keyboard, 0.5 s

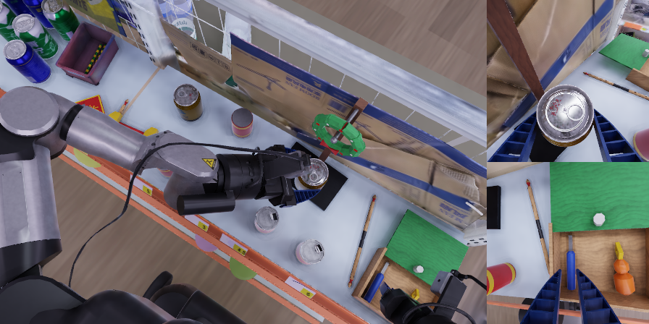R 301 775 -43, 0 90 43, 79 26 -55, 20. L 144 735 193, 86 49 14, 16 0 -99, 65. Camera 843, 0 96 29, 100 0 0

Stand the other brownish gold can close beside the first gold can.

R> x1 L> a57 r28 s3 i2 e8 l3 x10
